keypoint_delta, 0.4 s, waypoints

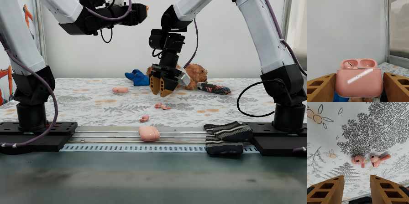R 19 213 875, -29 94 -19, 59 2 -81, 32. L -60 -52 957, 57 -20 80, 82 10 -56, 60. Camera 263, 0 27 96, 100 0 0

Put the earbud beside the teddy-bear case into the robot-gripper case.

R498535503499500504504500497 L500500500492499506508501494
